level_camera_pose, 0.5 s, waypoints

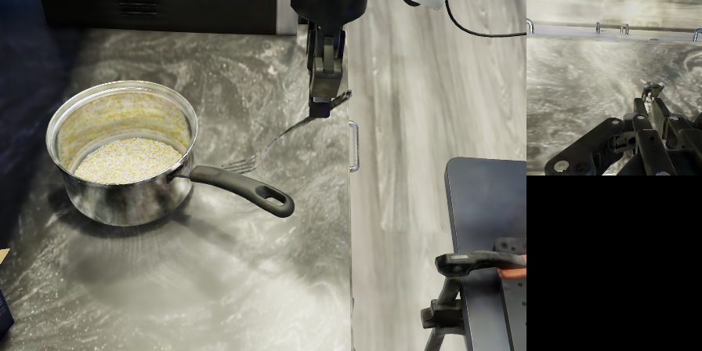R 61 566 639, -3 99 -10, -1 -10 -100, 13. Camera 733, 0 73 68, 100 0 0
R515641410497599490499490400013

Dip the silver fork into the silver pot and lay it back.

R508663400454586479525490404000
